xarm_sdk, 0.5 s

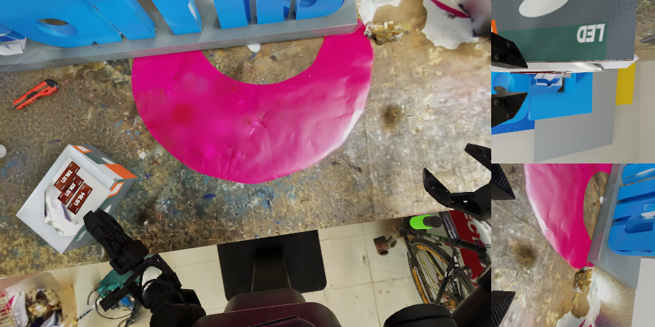R 263 -450 159, 76 30 -58, 36 -93 0, 103. L 239 387 147, 83 56 0, 0 0 100, 30. Camera 297 -47 852, 2 6 -100, -15 -99 -6
right.set_servo_cartesian([263.1, -449.6, 158.8, -179.8, -54.3, 21.1])
right.set_gripper_position(850)
left.set_servo_cartesian([238.9, 387.2, 146.6, 89.9, 0.2, 123.8])
left.set_gripper_position(250)

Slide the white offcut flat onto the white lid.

left.set_servo_cartesian([209.1, 375.3, 160.1, 89.7, 0.2, 123.7])
left.set_gripper_position(256)
